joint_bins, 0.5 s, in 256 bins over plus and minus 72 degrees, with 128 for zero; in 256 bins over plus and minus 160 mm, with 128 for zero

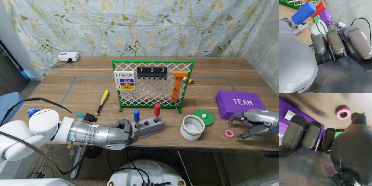R joints -93 -43 33 -93 -33 47 28, 344 -400 47, 0 26 -97, -100 -2 0, 52, tips -58 -130 237, -59 -197 238, -22 -139 139, -2 -145 134, 13 -153 126. L joints 87 68 4 -133 150 1 50, 317 65 146, 84 -47 -26, -49 -87 0, 50, tips -56 141 219, -59 206 220, -21 151 135, -3 156 125, 14 163 110. Camera 24 20 630, 69 2 -73, 1 -100 -2

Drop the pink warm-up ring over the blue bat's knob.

133 130 121 136 118 131 119 149 128 128 128 128 128 128 128 128 128 128 128 128 128 128 128 115 128 140 132 127 128 126 116 129 130 128 129 125 128 128 128 128 128 128 128 128 128 128
